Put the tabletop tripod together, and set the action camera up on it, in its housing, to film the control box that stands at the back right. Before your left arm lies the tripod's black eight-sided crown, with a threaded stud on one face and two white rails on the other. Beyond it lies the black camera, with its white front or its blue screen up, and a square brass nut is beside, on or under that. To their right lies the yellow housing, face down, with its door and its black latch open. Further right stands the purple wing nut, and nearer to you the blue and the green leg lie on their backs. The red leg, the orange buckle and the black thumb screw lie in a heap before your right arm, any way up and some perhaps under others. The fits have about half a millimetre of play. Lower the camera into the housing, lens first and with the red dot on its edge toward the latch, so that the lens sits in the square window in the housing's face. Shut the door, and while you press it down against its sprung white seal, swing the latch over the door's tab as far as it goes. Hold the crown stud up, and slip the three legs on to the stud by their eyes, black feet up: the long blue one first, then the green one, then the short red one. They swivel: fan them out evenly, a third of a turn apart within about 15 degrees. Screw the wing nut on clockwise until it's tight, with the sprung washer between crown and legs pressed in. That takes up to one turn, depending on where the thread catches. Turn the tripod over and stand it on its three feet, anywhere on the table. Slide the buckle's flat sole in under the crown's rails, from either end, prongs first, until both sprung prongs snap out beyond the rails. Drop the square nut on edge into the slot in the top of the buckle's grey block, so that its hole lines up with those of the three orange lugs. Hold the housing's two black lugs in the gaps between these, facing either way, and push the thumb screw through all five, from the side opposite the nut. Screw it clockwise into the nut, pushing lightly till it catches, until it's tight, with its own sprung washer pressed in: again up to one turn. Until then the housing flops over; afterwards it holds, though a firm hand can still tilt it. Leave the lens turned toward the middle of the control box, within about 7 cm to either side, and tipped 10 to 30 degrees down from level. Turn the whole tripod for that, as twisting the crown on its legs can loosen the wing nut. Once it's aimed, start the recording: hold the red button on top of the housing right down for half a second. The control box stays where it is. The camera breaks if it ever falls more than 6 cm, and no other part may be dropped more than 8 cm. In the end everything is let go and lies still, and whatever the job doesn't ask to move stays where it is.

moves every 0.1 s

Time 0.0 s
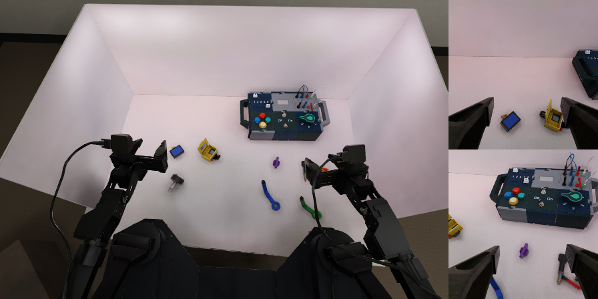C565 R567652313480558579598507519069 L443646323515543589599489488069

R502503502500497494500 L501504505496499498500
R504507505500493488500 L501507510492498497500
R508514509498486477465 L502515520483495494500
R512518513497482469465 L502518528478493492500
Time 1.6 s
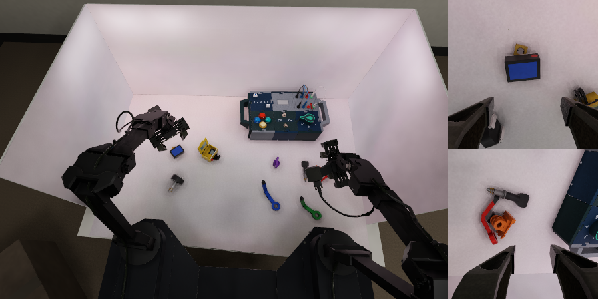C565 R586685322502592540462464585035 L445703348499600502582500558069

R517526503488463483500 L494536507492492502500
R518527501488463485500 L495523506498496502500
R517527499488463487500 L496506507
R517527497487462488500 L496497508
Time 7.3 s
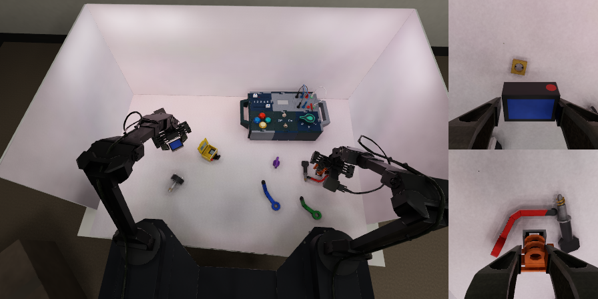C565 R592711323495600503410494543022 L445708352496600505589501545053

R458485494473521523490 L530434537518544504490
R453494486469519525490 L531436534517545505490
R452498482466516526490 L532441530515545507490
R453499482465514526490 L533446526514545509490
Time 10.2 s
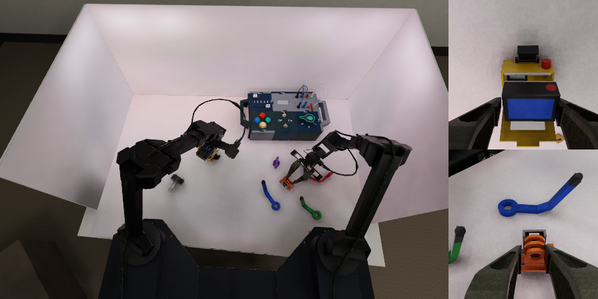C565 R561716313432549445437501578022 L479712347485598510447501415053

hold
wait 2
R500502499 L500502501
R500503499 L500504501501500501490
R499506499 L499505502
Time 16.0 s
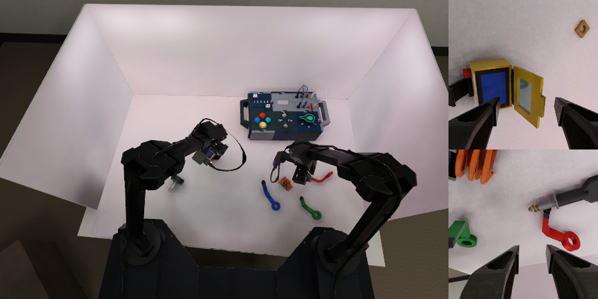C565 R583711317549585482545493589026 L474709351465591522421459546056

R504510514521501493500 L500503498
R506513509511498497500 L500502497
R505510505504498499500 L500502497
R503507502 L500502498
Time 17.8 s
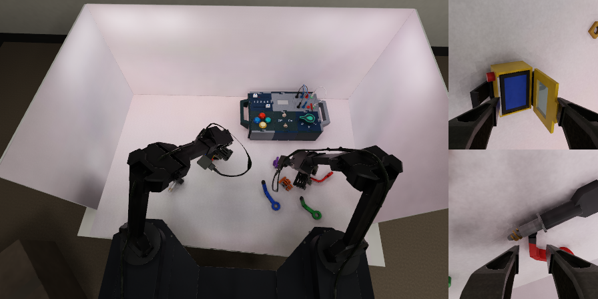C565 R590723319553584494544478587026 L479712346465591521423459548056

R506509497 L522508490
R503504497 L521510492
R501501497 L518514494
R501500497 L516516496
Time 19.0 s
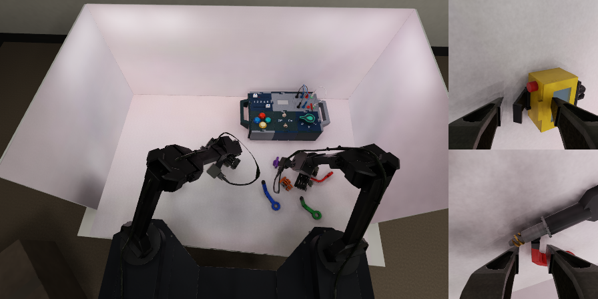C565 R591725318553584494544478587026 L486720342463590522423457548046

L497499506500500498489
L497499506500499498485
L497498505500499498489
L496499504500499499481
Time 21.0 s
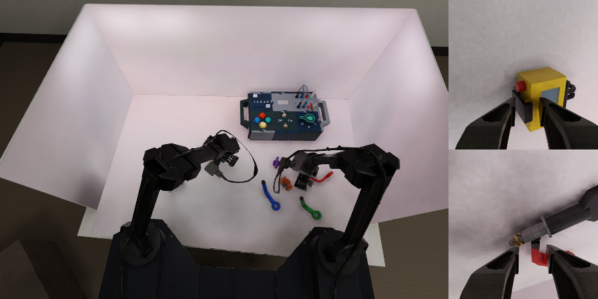C565 R591725318553584494544478587026 L484719344464591522423458548022

R500500499500500500474
R500500500500500500474
R500500500500500500487
R500500500500500500494
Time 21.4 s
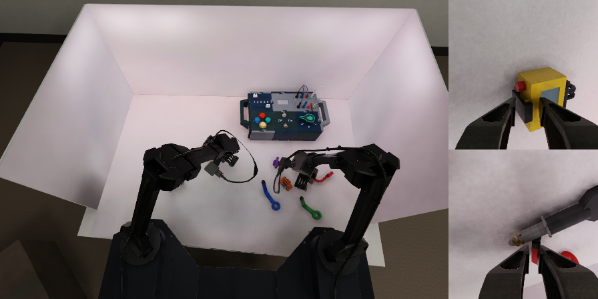C565 R591725318554584494544478587007 L484719344464591522423458548022

R500500500500500500494
R500500500500500500494
R500493499 L501500500
R500486500 L502499499
R502479502504506499494 L503489500500499499514
R504475504508513497494 L503480499500499499505
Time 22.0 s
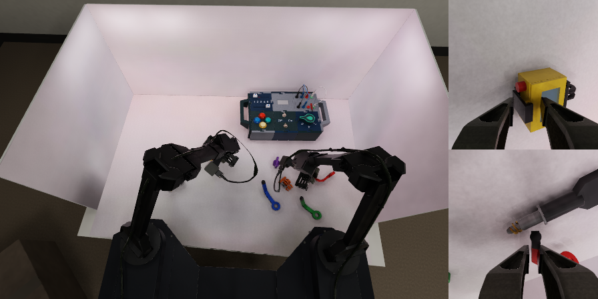C565 R591721318554584493547477585007 L484718343464591521423458548028

R507480507514525494494 L500470499502494497500
R509486511520534491494 L497465500503490495500
R510490514524537489494 L487473497506477492540
R511494514524537488494 L479482494508465489540
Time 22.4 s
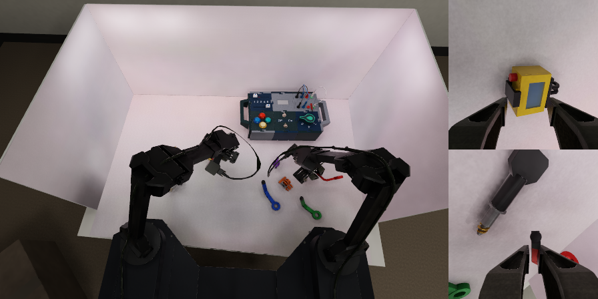C565 R595716320560579488572453551007 L483710342466592519414461532050

R512495512524537487494 L473488492509458488528
R511495512524536487494 L472491492508456488509
R511494512525535486494 L473492490508456488500
R511494513526535485494 L474493490509456488500
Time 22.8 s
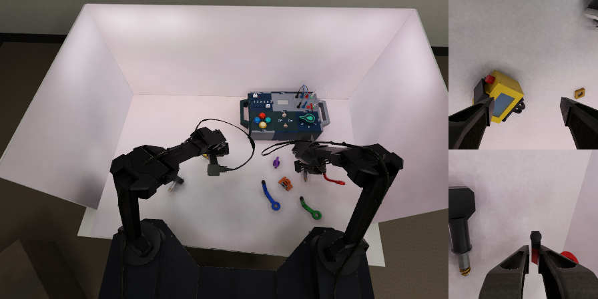C565 R599714322566573482574433497007 L473708338470595511406473479068

R511494513527534484494 L476493488509455489500
R511494512527533484494 L476493488508455489500
R511494511528532483494 L477494487507455490500
R511493511529532482494 L478495487507455491500
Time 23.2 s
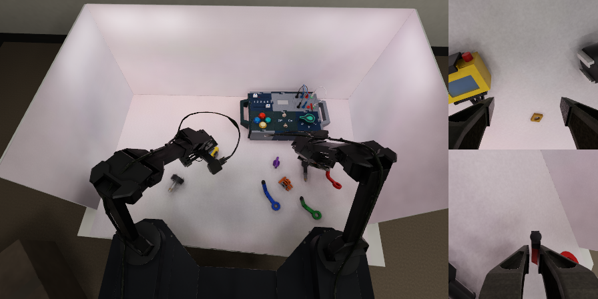C565 R602712324571566475546430446007 L465706334477597506429487430068

R511493511529531481494 L479495486507455491500
R511492512529530481494 L480495486507454491500
R509499511525525483494 L481495486506454492500
R509505509522520485494 L481496485505454492500
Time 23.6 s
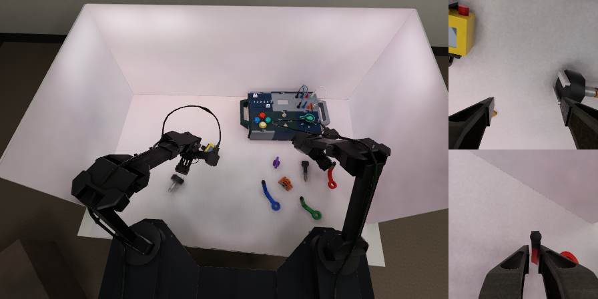C565 R606712326575558469506447415007 L458705329484599502477498403068

R506511508513511491494 L483497484505454492500
R504514506506505496494 L483497485505453493500
R502510505502502499494 L485497485504453493500
R501504505 L485498484504454493500
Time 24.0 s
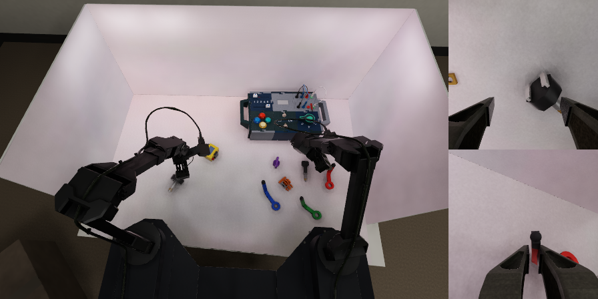C565 R607716327576557467497453412007 L452704323491600500533503406068

R501500505 L486499483504453494500
R501499505 L487499484503454494500
R501499505 L489504486502459494500
R501499503 L489510488502463495500
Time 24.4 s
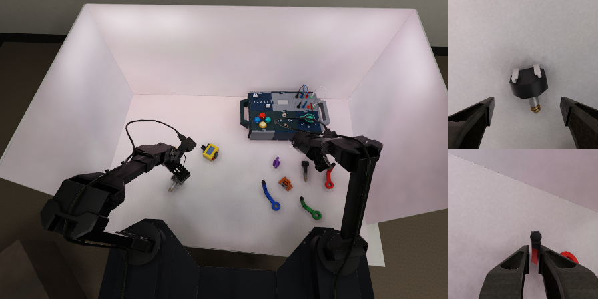C565 R607716327575557467497453412007 L447705317497600500576502435068

L493515493502475497500
L497518497501487498500
L499514499500494499500
L498508500500496499500
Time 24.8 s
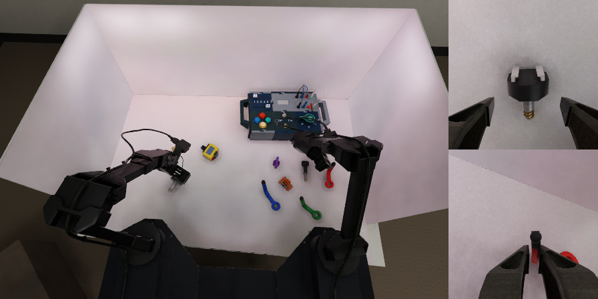C565 R607716328576557467496454411007 L446709316499600501585501447068

L498503500500497499500
L498503499499497500500
L498503500
L498503500
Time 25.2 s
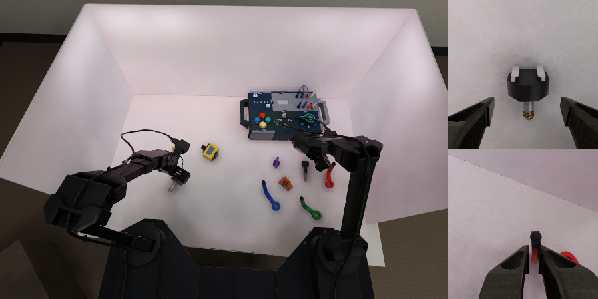C565 R607716328576557467496454411007 L446710315499600501585501448068

hold
hold
hold
hold
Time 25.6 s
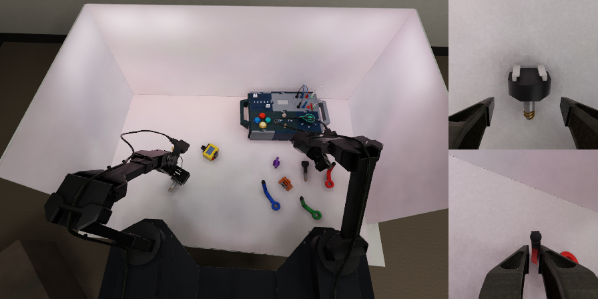C565 R607716328576557467496454411007 L446710315499600500586501449068

hold
R499502500 L501504501
R499503500 L501510500
R499506499 L501515500
R499506500 L501517499
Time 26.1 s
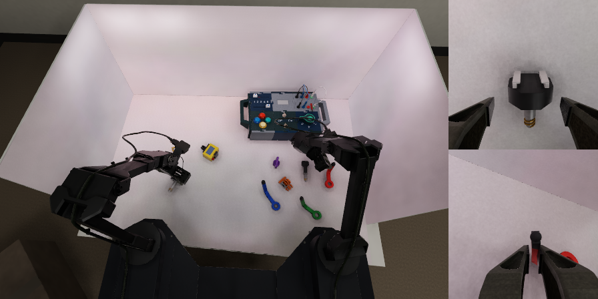C565 R607716328576557467496454411007 L446714316499600501587501450068

R499506499 L500516498
R499506499 L500513497500500500500
R499505499 L500511496
R499504500 L500506497
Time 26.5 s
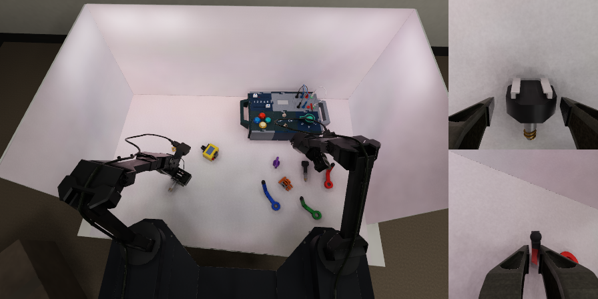C565 R607718328576557467496454411007 L446718316500600502587501450068

R499504499 L500506497
R499504499 L500508497
R499504499 L500509497
R499504500 L500508497
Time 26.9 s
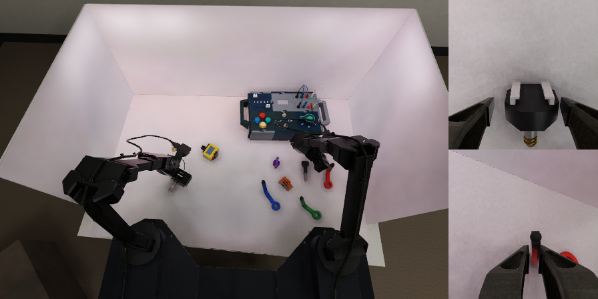C565 R607718328576557467496454411007 L446720316500600502587501451068

R499503500 L500505497
R499502500 L500502497
R499502499 L500501497
R499502499 L500500497
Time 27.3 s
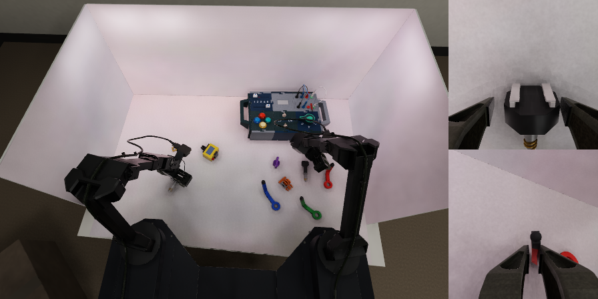C565 R607719328576557467496454411007 L446721316500600502587501451068

L500500497
L500500497
L500500497
hold
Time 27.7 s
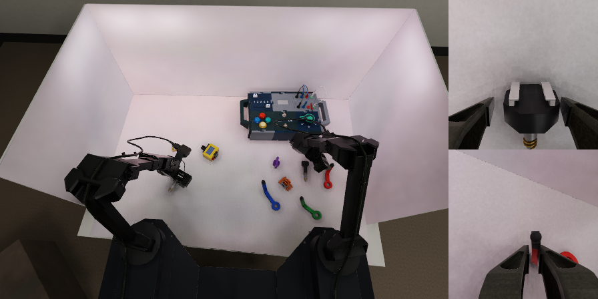C565 R607719328576557467496454411007 L446721316499600501587501450068

hold
hold
hold
R501499499500500500520 L500500500500499500472
R500498500500500500520 L500499501500499499472
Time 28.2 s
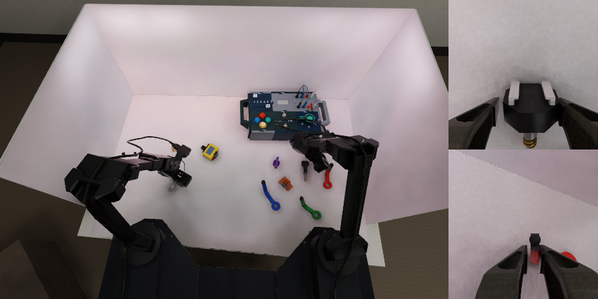C565 R607719328576557467496454411017 L446721316499600501587501451054

R496496501500499500515 L500492501500500499483
R492493503 L501485501500500500490
R484486507 L500479512505507501490
R476481511 L500476521509513501490
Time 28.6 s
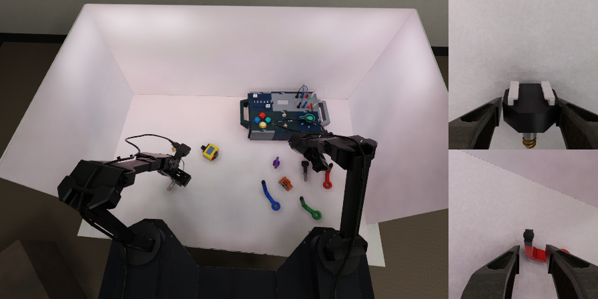C565 R604717328576556466496453412025 L446717316499600502585502447051

R476480513 L502481539517526503490
R481482512 L504486552522535504490
R489487508 L509488558524540505490
R494491507 L512488558524541506490
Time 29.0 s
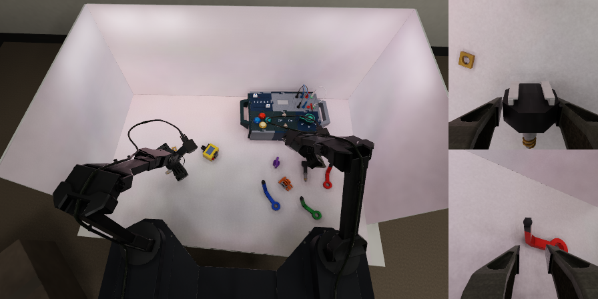C565 R599714330576555467496453412025 L447712331501597526555521419051

R496493506 L517487555524542508490
R497493506 L520487551524541509490
R497494506 L525486547524542509490
R497494506 L529485544523543509490
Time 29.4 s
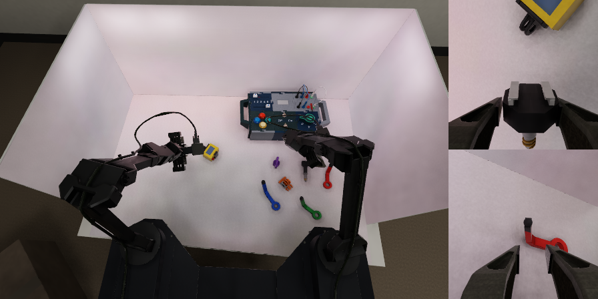C565 R599713330576556467496453412025 L454709346511587549506548413051

R497495505 L533485538523543510490
R498496503 L535484535524541510490
R499498502 L537484529525539508490
L539484525525539508490
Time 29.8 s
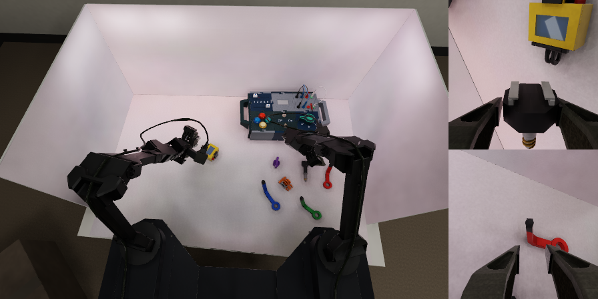C565 R599712331576557468497454411025 L465705356530574560456567440051

L542484519525540508490
L543485514525540508490
L545486506526540507490
L546486502526540506490
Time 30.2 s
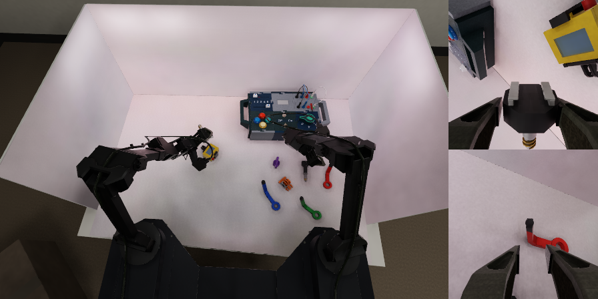C565 R599712331576557468497454411025 L479701358554560559430571491051

L546487495527540504490
L544489489527540503490
L542490482528539500490
L540490477528539499490
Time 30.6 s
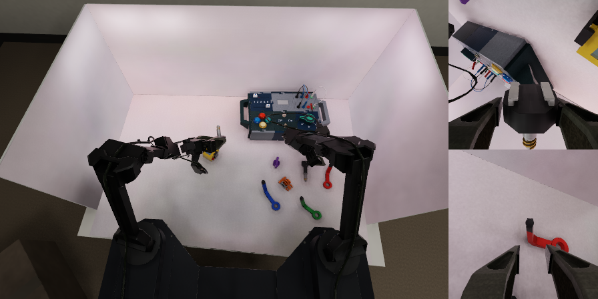C565 R599712332576557468497454411025 L493699352578546543437561548051

L537490471528539496490
L534491467528538494490
L529491461528538491490
L525491457528538488490
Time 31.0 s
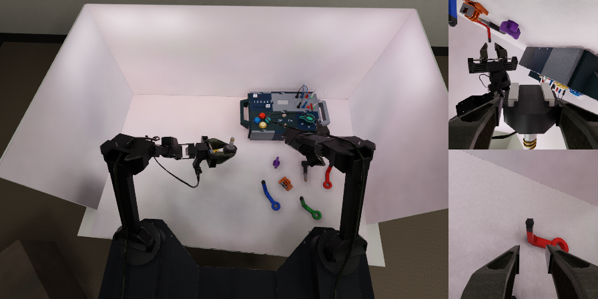C565 R599712332576557468497454411025 L503698338595529514475539588051

L517491453528536484490
L511490450527535481490
L509488454522531480490
L510486460518527480490
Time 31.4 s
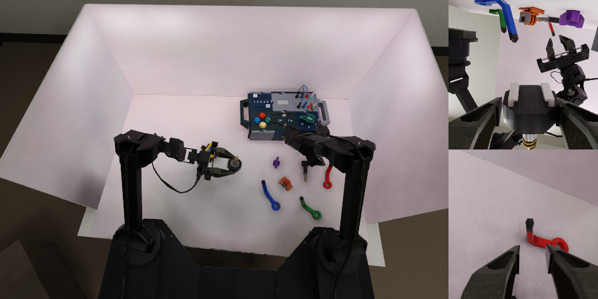C565 R599712332576557468497454411025 L507695321597509479520510597051

L515486475511517486490
L519487487505509492490
L513490497503503496490
L507493501502501498490
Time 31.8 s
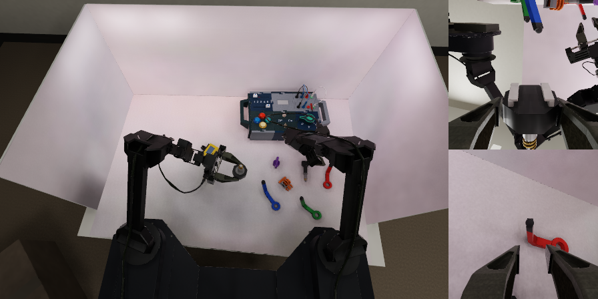C565 R599712332576557468497454411025 L511693315595502468532503595051

L503494505
L502494505
L501494505
L501495505
L501495504
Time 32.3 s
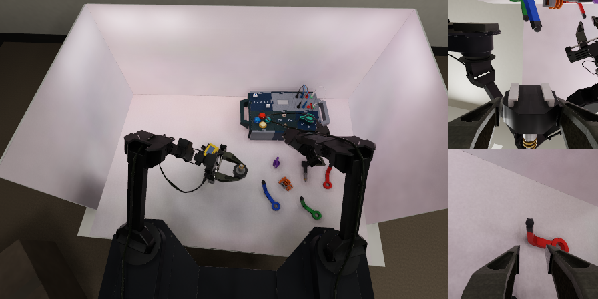C565 R599712332576557468497454411025 L512692315595502468532502595051

L501496503
L501497501
L500497501
hold
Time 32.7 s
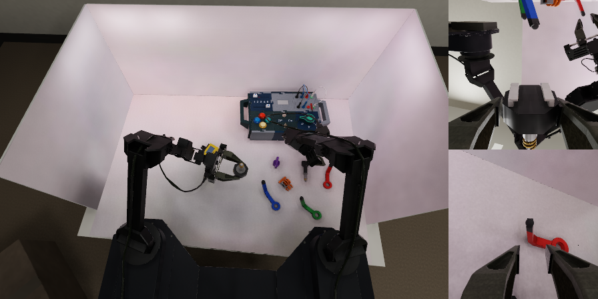C565 R599712332576557468497454411025 L512692316595501468532501595051

hold
hold
hold
R491497496497496506500
R483496492494491512500
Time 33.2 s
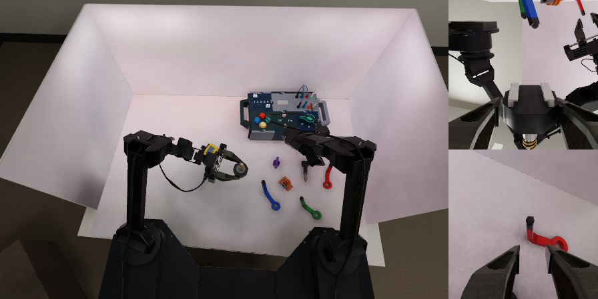C565 R597712331574560469502452412025 L512691316595501468532501595051

R467492484490482521527
R454491477486475528527
R448492472486470531515
R447493468487468531500
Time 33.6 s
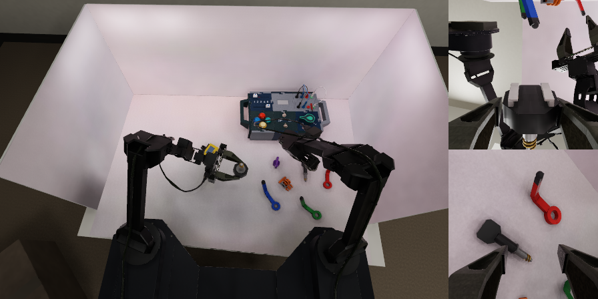C565 R581709325559579480546448428052 L512691316595501468532501595051

R450495465488466530500
R451497463489464529500
R454499460491463528500
R456500457492462526500
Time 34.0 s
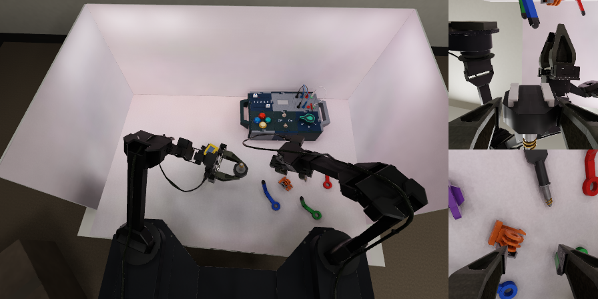C565 R563706314533594492588466467052 L512691316595501468532501595051

R461503452494462524500
R464506449495461523500
R473513449495463520500
R481520450496466517500
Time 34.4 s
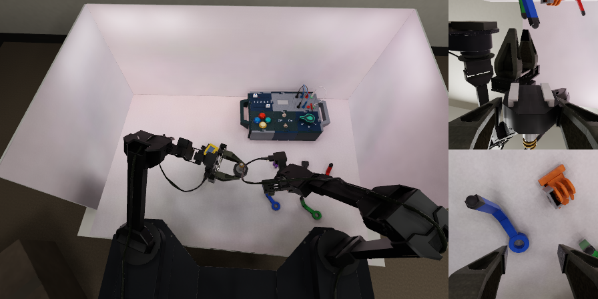C565 R550708298508600498598492517052 L512691316595501468532501595051

R492525464497480510500
R498527479498491504500
R502520489498497500500
R504514492497499499500
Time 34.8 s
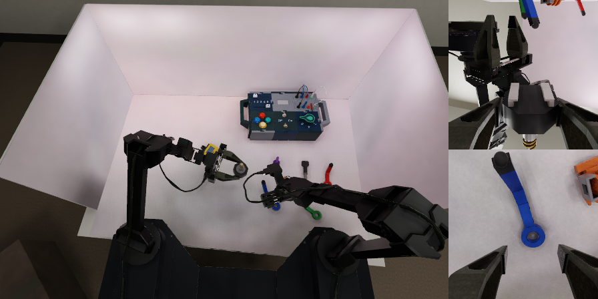C565 R547713293501600500595499530052 L512691316595501468532501595051

R504509492497499499500
R505508493497500498500
R505507493497501498500
R505507494497501498500
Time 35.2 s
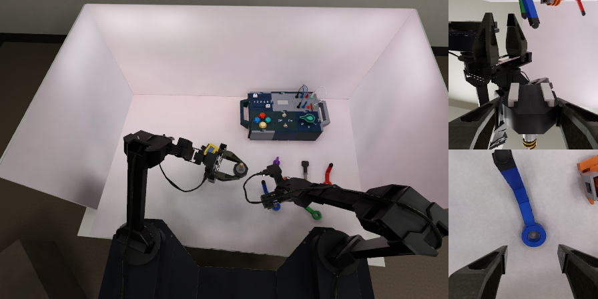C565 R547714292501600498595500531052 L512691316595501468532501595051

R504505496
R503503497
R501501499
hold
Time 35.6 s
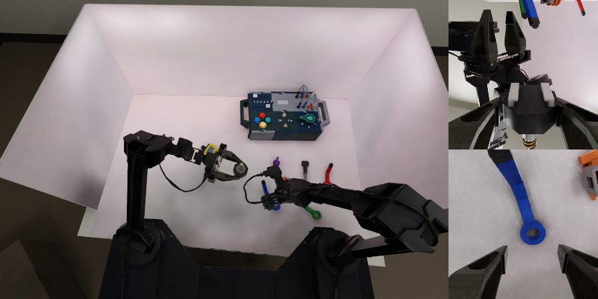C565 R548715291502600497595499531052 L512691316595501468532501595051

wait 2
R500506499
R501511499
R501515499
R500516500
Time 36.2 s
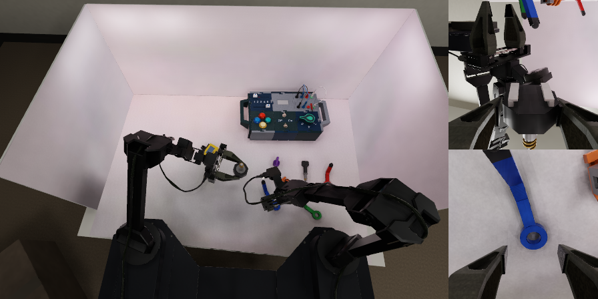C565 R548719290502600496595499531052 L512691316595501468532501595051

R500515500
R501512500
R501510500
R501506500
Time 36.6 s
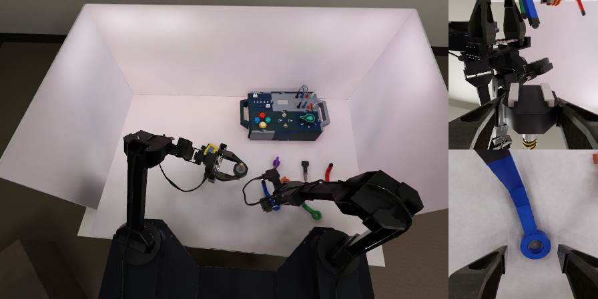C565 R548723290502600496595499531052 L512691316595501468532501595051

R501506500
R501507500
R501508500
R500507501
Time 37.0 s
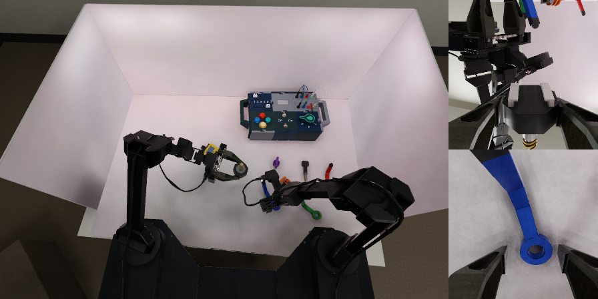C565 R548726290502600496595499531052 L512691316595501468532501595051

R500504501
hold
hold
hold
hold
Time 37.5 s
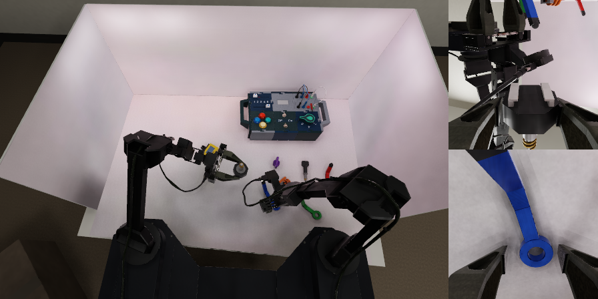C565 R548727290502600496595499531052 L512691316595501468532501595051

hold
hold
R499499501500500500470
R499499501500500500470
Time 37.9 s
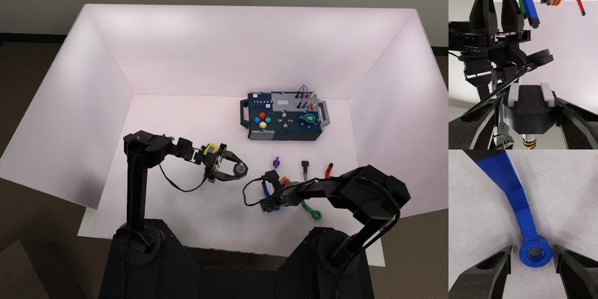C565 R548727290502600496595499531037 L512691316595501468532501595051

R499499501501500500482
R500499501501500500490
R499499501500499501490
R499499500500499501490
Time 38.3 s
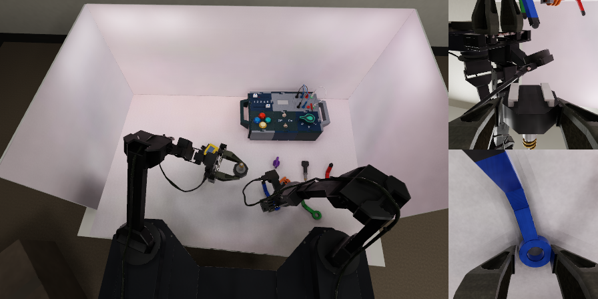C565 R548727290502600496595499531033 L512691316595501468532501595051

R499493500
R499485501
R496473512502506502490
R493464522504513503490
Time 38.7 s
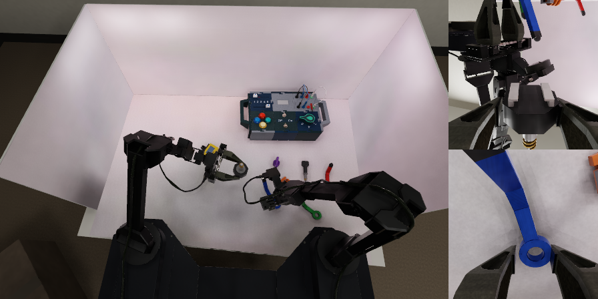C565 R548721292501600497596500527033 L512691316595501468532501595051

R488457542507524505490
R484454555508531507490
R480450561508535508490
R477448561507536508490
